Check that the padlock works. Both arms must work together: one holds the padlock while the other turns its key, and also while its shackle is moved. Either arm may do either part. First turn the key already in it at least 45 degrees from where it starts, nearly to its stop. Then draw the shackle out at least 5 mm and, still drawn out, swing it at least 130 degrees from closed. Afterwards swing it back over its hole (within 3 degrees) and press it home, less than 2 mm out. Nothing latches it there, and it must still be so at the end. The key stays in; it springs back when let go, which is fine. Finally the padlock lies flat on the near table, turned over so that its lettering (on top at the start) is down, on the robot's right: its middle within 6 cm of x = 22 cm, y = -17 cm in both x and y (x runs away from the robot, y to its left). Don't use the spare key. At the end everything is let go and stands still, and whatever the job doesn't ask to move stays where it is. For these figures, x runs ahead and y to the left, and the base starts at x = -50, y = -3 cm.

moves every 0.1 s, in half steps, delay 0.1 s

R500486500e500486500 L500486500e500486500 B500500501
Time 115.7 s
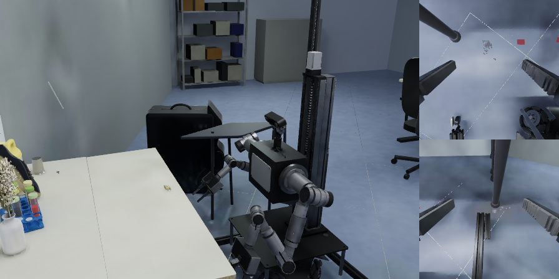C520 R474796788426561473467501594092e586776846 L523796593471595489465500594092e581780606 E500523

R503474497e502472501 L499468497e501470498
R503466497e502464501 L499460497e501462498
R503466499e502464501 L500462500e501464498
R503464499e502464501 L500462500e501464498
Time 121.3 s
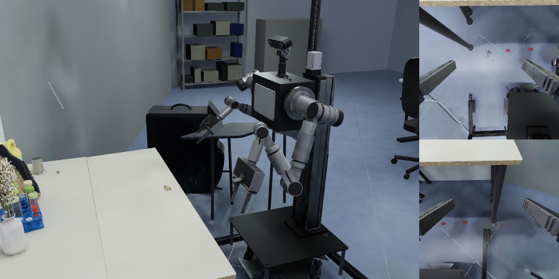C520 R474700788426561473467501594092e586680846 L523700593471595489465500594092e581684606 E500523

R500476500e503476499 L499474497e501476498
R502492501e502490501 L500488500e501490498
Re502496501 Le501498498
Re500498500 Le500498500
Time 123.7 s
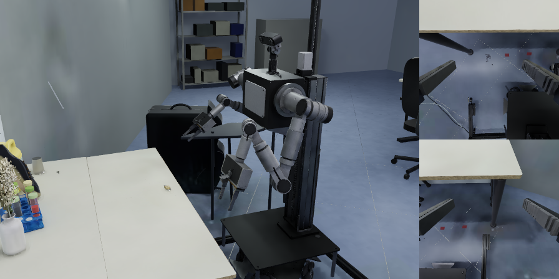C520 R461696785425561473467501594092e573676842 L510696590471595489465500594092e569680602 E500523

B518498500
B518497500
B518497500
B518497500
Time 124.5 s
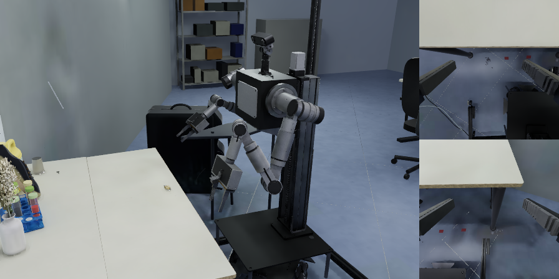C520 R452696782425561473467501594092e564676840 L501696587471595489465500594092e559680600 E500523

B518497500
B518497500
B518497500
B518498500
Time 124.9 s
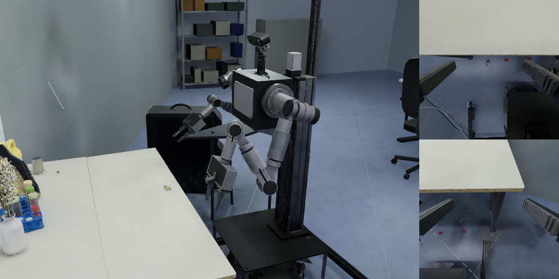C520 R447696781425561473467501594092e559676839 L496696586471595489465500594092e554680599 E500523

B518498500
B518498500
B518497500
B518497500
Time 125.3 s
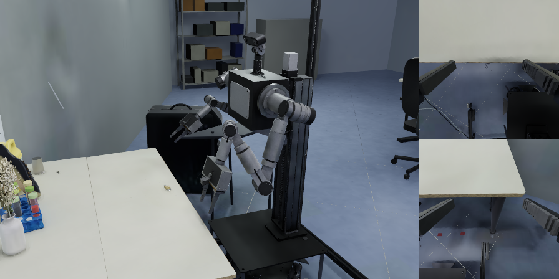C520 R442696780425561473467501594092e555676838 L491696585471595489465500594092e550680598 E500523

B518497500
B518497500
B518498500
B518498500
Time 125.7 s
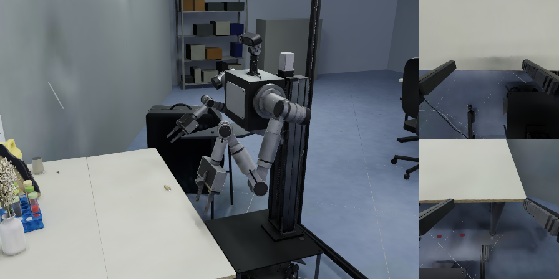C520 R437696779425561473467501594092e550676836 L487696584471595489465500594092e545680597 E500523

B518498500
B518497500
B519497500
B518497500
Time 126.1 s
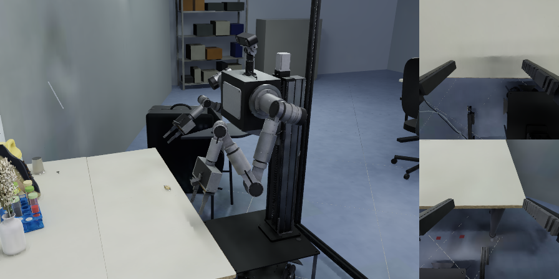C520 R433696778425561473467501594092e545676835 L482696583471595489465500594092e540680595 E500523

B518497500
B518498500
B518498500
B518498500
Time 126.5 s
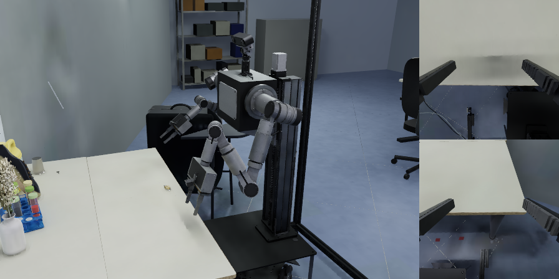C520 R428696777425561473467501594092e540676834 L477696582471595489465500594092e535680594 E500523

B514498500
B509498500
hold
hold
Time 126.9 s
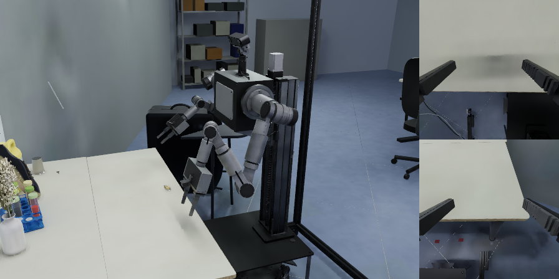C520 R424696776425561473467501594092e537676833 L474696581471595489465500594092e532680593 E500524

hold
E500647
E500647
E500605
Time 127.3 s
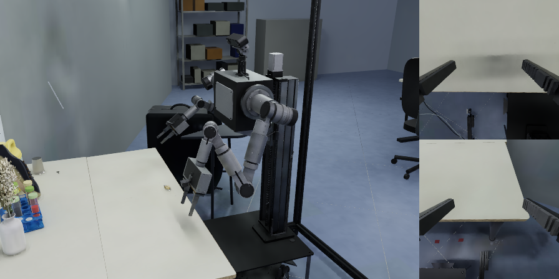C520 R424696776425561473467501594092e536676833 L473696581471595489465500594092e532680593 E500534

E500535
hold
hold
hold
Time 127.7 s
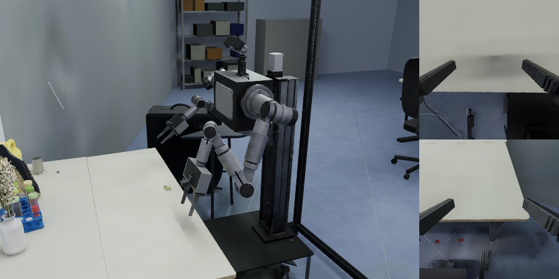C520 R424696776425561473467501594092e536676833 L473696581471595489465500594092e532680593 E500552

R500496494498498499488 L497500508498504499488
R501494485499496497488 L495502515499508497488
R502490469498492495482 L491504533498516495482
R503484456494490494487 L486504550494522492486
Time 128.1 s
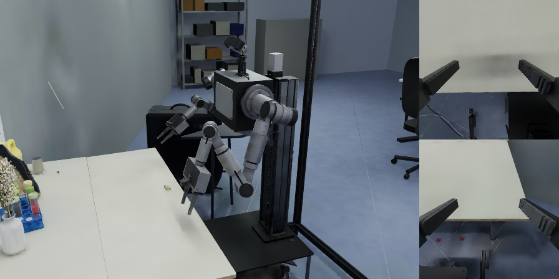C520 R424696774427562471465502594079e533678833 L472696583471595489469502595080e531680594 E500552

R503476437491484490482 L479506571493532489481
R503472425489480488486 L474508586494540487486
R503466414488478485481 L470510602493548485481
R505464406488476485486 L468510610493552485486
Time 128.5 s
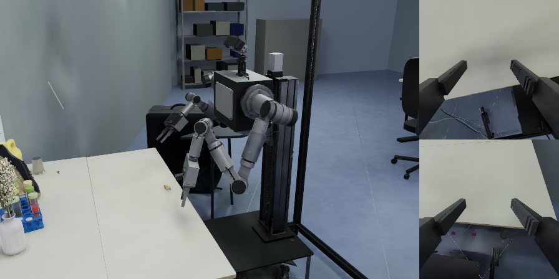C520 R426691760437565458454512588057e516686827 L468698599477597491495508600058e524678598 E500552

R505462402488474487492 L467508611495552485492
R507462403486474485500 L467508611496552486500
R507462403486474485500 L465508613496554486500e448466528
R507462403486474486500 L465510613496554486500e449462531
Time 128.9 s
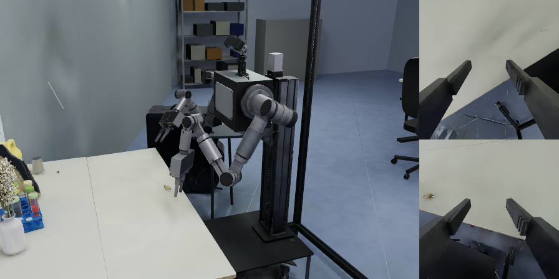C520 R427685740454567442441526576047e491690812 L461700623486599494535510593048e514674606 E500552

R507464403486476485500 L467508611498552487500
R509464401486476485500 L466508613500552487500
R509466410488476487500 L470510604501550490500
R508468418488478487500 L470510596501546490500
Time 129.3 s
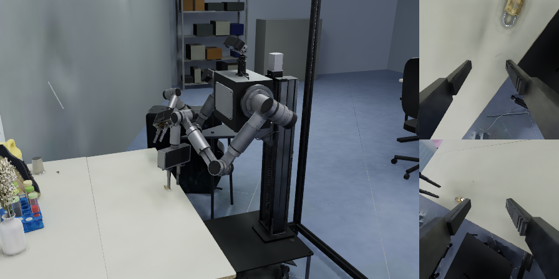C520 R429678719474565429432540562047e476688797 L455703646495600497569506572048e504666614 E500552

R505474432491482488500 L476512579503536492500
R505478444493486491500 L482510564502528494500
R504484465495490496500 L488508540501520496500e493488538
R503490480497494497500 L491504525501512498500e499498532
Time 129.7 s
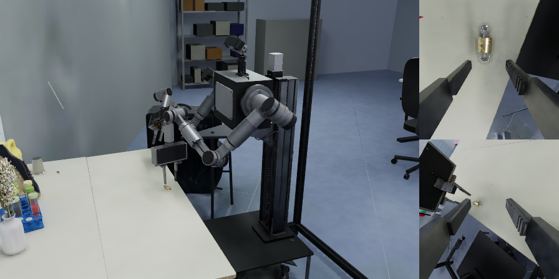C520 R430673706488562422429549551047e469685787 L450706661500600499585501553048e498659622 E500552

R501496490 L496502511
L501500504
hold
hold
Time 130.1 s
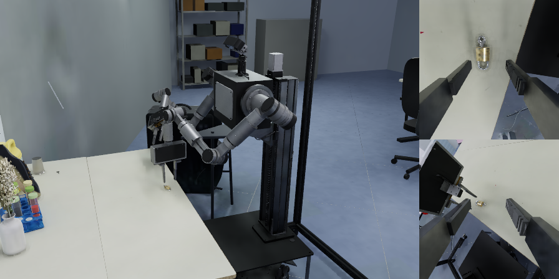C520 R431672705490561422429551549047e468684786 L449706663500600499587500549048e498659625 E500552

L496504499
L495508496
L494514494500502500493
L491520490500502500493
L492530493500502500494
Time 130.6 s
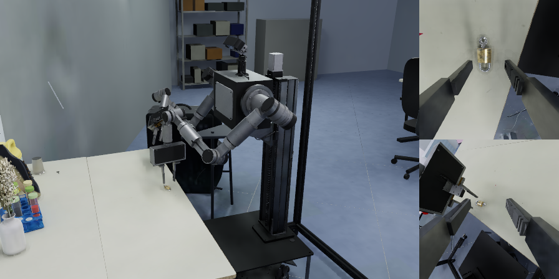C520 R431673705490561422429551549047e468684786 L448708663500600500588500548044e498659625 E500552

L495534496e514518507
L497530497e515520512
L501528498
L500518500
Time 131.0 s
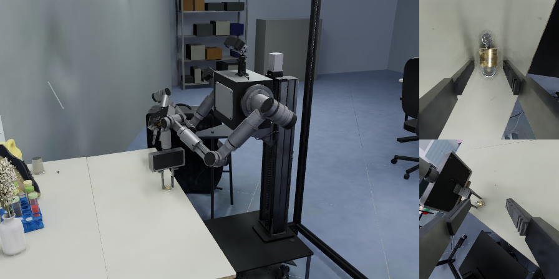C520 R431673705490561422429551549047e468684786 L447715662500600499588500548040e500662626 E500552

L500510500
hold
hold
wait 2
L500500500500500500460
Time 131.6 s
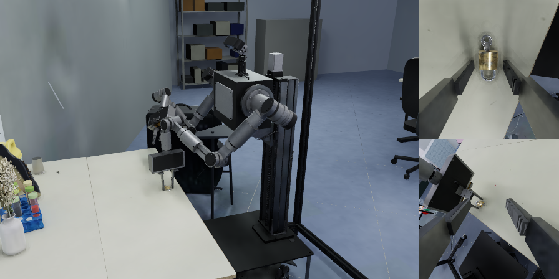C520 R431672704490561422429551549047e468684786 L447716662500600500588500548040e501663626 E500552

L500500500500500500460
L500502494500500500471
L501498498500500500478
L500500500500500500479
